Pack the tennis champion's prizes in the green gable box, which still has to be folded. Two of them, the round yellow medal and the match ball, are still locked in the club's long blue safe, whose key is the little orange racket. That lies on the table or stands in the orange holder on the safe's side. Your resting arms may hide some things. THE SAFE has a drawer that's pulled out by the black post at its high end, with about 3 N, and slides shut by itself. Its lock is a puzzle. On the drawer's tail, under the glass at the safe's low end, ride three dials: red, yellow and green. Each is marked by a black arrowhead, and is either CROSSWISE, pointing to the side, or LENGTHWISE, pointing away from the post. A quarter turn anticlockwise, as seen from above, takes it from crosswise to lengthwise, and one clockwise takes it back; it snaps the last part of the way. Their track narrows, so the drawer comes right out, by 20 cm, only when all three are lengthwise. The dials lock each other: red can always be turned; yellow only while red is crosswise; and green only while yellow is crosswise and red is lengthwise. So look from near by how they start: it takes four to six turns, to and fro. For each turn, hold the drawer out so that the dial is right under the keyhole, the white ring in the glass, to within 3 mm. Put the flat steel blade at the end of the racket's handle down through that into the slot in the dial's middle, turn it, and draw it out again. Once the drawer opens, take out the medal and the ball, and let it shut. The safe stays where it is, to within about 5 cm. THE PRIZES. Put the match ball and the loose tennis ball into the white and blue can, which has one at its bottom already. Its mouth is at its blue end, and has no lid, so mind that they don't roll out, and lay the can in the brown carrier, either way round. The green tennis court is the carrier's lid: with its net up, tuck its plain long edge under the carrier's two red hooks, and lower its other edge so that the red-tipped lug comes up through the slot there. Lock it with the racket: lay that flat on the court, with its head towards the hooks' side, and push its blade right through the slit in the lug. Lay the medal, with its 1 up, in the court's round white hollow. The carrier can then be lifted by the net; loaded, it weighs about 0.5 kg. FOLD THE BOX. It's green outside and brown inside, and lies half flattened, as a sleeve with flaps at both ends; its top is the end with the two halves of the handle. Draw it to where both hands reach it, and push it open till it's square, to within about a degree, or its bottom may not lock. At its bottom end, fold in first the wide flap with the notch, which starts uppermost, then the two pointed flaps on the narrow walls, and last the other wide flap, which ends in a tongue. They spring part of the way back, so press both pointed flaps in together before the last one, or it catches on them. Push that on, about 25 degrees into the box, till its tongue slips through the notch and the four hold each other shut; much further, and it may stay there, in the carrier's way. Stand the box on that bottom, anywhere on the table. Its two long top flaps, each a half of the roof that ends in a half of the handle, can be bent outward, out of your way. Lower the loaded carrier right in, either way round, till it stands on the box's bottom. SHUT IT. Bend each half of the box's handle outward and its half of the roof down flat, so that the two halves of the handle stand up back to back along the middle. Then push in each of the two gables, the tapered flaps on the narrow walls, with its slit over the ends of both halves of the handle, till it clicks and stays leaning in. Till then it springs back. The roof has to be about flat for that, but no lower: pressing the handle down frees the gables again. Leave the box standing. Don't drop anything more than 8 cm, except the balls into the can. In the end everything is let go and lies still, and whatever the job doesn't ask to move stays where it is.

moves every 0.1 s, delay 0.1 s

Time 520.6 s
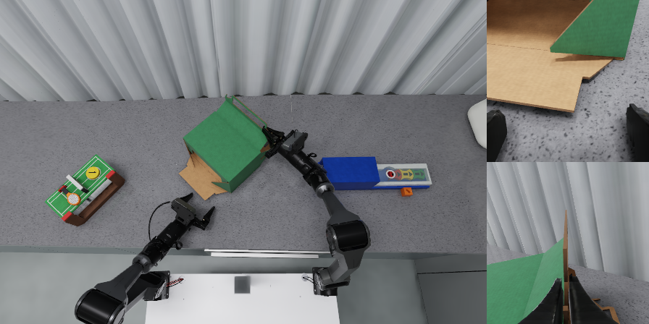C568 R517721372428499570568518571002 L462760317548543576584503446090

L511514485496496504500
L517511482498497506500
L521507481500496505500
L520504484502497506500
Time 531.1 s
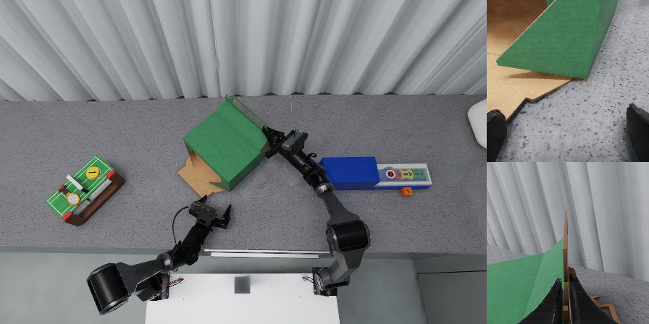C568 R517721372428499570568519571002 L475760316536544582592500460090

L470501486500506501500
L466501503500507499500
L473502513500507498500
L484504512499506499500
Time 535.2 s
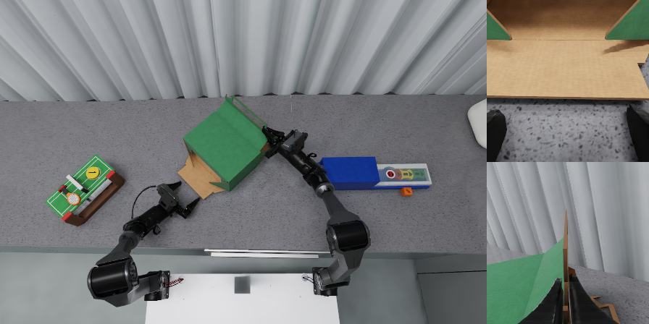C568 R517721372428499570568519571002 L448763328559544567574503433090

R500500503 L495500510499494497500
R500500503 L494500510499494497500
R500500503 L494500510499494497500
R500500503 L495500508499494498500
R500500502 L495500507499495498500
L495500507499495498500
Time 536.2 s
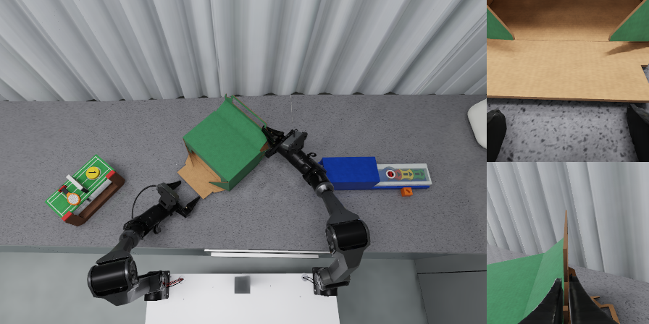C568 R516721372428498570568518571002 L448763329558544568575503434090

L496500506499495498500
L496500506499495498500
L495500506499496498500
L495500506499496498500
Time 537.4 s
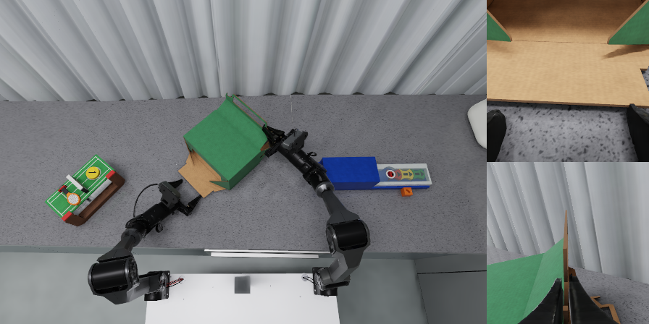C568 R517721373429498570569518570002 L449763331558544568575502434090

R498501498 L503499513500496498500
R496502497 L504499513500496499500
R496502497 L504498513499496499500
R495503496 L502498512499496499500
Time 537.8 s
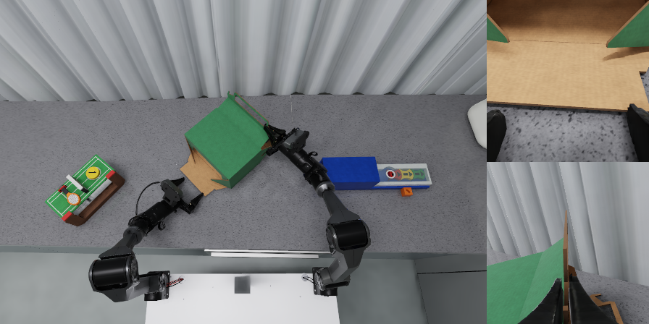C568 R518720374430498571570519569002 L451763333558544569576503435090

R494504495 L500499510499496498500
R494504495 L498499508499496497500
R493504495 L498499508499496497500
R493504495 L498499508499496497500
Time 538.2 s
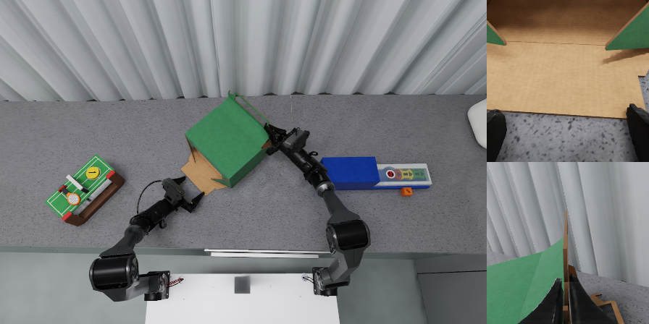C568 R518720374430498572570519569002 L452763334558544568575503434090

R493504495 L498499508499496497500
R493504495 L498499507499496498500
R493504495 L498499507499496498500
R493504495 L498499506499496498500
R494504495 L498499506499496498500
R494504495 L498499506499496498500
R494504496 L498499506499496498500
R494504496 L498499506499496498500
R494504496 L498499506499496498500
R494504496 L498499506499496498500
R494504495 L498499506499496498500
R494504496 L498499506499496498500
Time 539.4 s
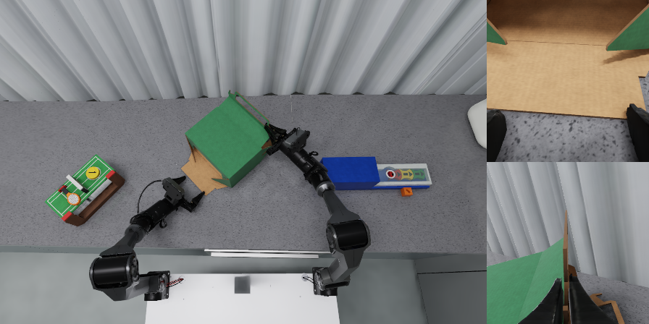C568 R519720374430497572570519569002 L452763334558544569576503435090

R494504496 L498499506499497498500
R494504495 L494498502499497498500
R494504495 L490496499499496498500
R494504496 L486495495499496498500
R495504496 L485494492
R497503497 L487493491
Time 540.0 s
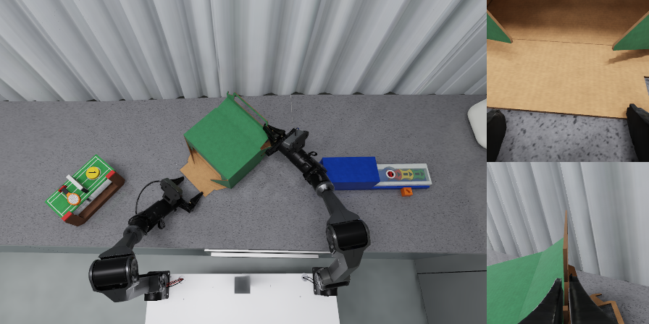C568 R517720373429498571569519570002 L449763333557545569577502436090

R501502499 L490493492
R504501501 L492493493
R507500503 L493493493
R508500504 L493494493
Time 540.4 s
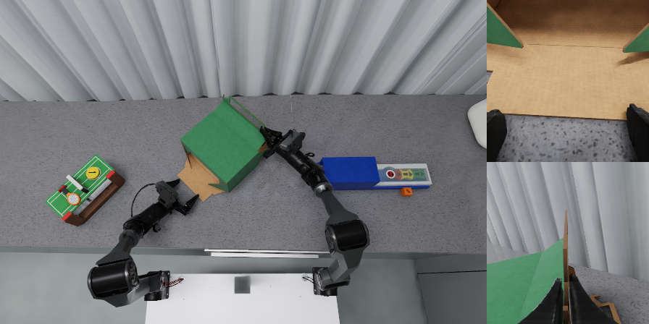C568 R515721372427499569567518572002 L446762331556545569577502436090

R507499503 L493494493
R507499503 L493495494
R507499503 L495495497
R507499503 L498496499
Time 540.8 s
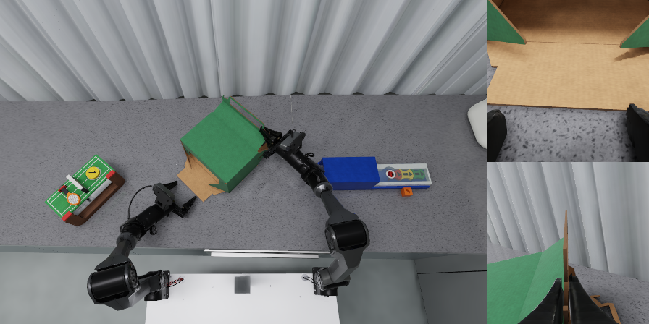C568 R515721372427499569567518572002 L444762329557545569577502436090

R507499504 L499496500
R507499503 L499496500
R506499503 L498496500
R506499503 L499497500
R506499503 L498497500
R506499503 L498497500
R506499503 L499497500
R506499503 L499497500
R506499503 L499497500
R505499503 L498497500
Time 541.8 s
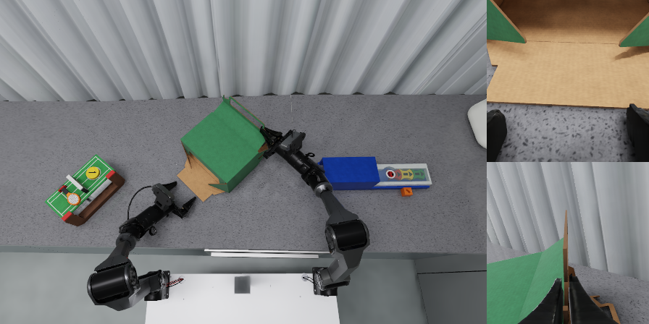C568 R515721372427499569567518572002 L444761328557545569576502436090

R504498502 L498497501
R502499501 L499497500
R501499501 L499497500
R501499501 L499497500
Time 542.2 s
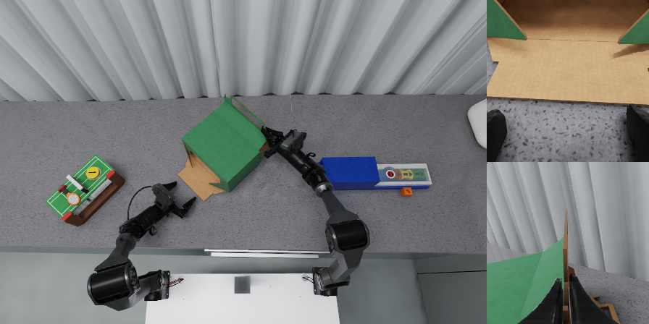C568 R516722372428499569568518571002 L444761328557545569576502436090

R501498501 L498496501
R501498501 L498496501
L498497501
L499497501
L499497501
L498497501
L498497501
R497492498501500498499 L498497501
R493486495503501496499 L498497501
R488479490505501494499 L499497501
R483473485508500492499 L499497501
R480471482509500491499 L498497501
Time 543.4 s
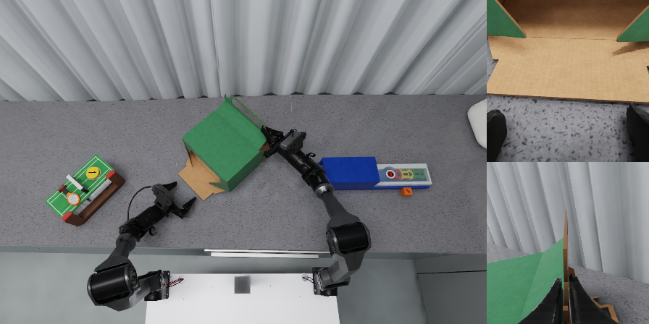C568 R515719371429500570569515570002 L444761328557545569577502436090

R479472481510500490499 L498497501
R478474481509500490499 L499497501
R478476480509500490499 L499497501
R478478480509500491499 L498497501
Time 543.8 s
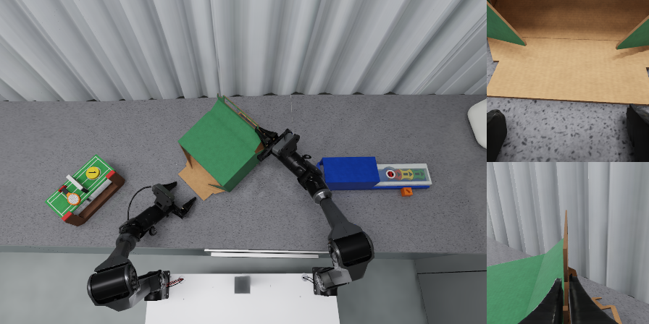C568 R509711366428500570570501572002 L444761328557545569577502436090

R478479479509500491499 L498497501
R477481479509501491499 L498497501
R477481478509501491499 L498497501
R476483478509500491499 L499497501
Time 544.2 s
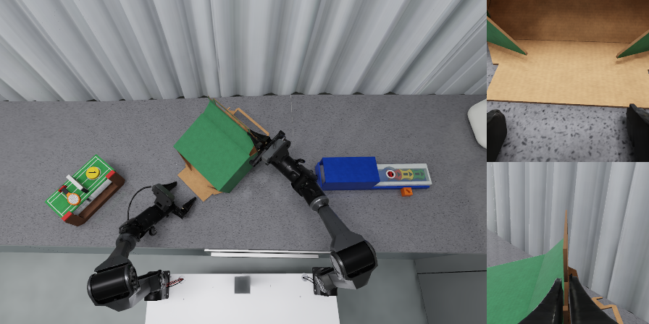C568 R502705359428500569569486571002 L444761328557545569577502436090

R476483478509500491499 L499497501
R483488485506500494499 L499497501
R490493491503500496499 L498498501
R501501502499500501499 L498497501
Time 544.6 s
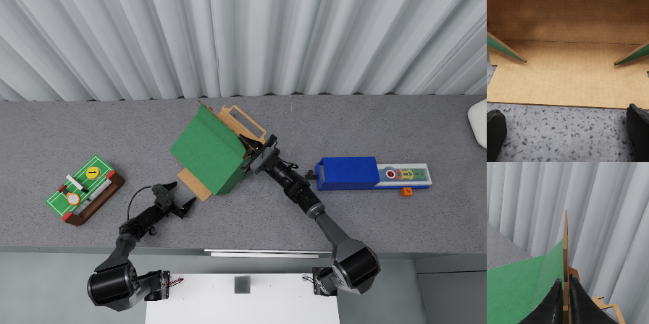C568 R496701353427500569566474570002 L444761328557545569577502436090

R509506510496500503499 L499497501
R514509515494500506499 L499497501
R516513518492499506499 L499498501
R514516517492499506499 L498498501
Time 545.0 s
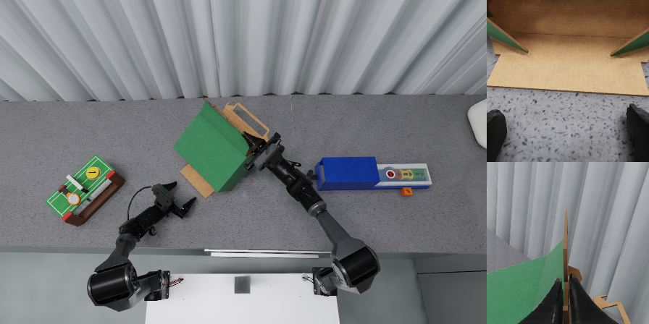C568 R500701356429499570569481570002 L444761328557545569577502436090

R513517516492498506499 L498498502
R512518516493498506499 L499498501
R513520516493498506499 L499498501
R513521515492499506499 L498497502
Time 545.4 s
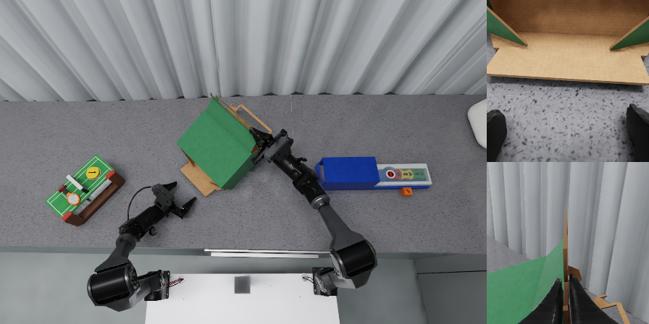C568 R506705362429499570570492571002 L444761328557545569577502436090

R512521514492499506499 L498497502
R511522513492498507499 L499497502
R511523513492498507499 L498497502
R510523512492498506499 L498497502
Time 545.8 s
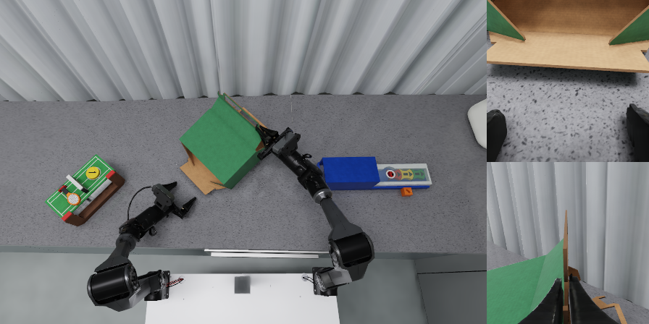C568 R511711368429499571570503571002 L444761328557545569577502436090

R508520509493498505499 L498497502
R505517507494498505499 L499497502
R503515505496499503499 L499497502
R502514503496499502499 L499498501
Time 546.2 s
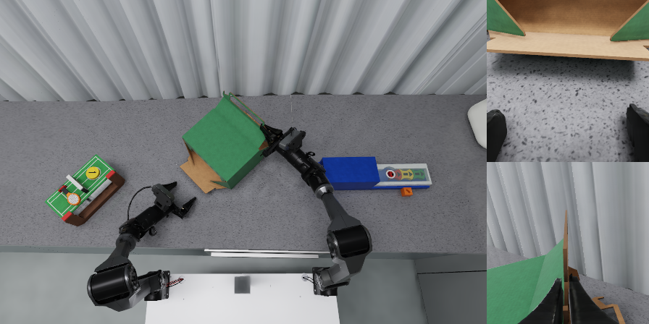C568 R515716371429499570570513571002 L444761328557545569577502436090

R501512502497499502499 L499498501
R501512502496499503499 L499498501
R501513503496499503499 L499498501
R502512502496499503499 L499498501
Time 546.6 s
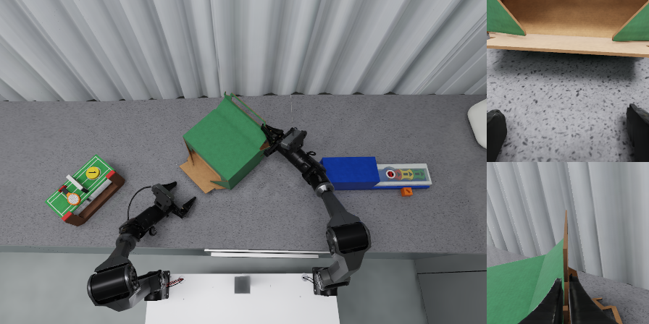C568 R516718373429499570569516571002 L444761328557545569577501436090

R501509501497499502499 L499498501
R499507500 L499498501
R498505499 L499498501
R498504498 L499498501
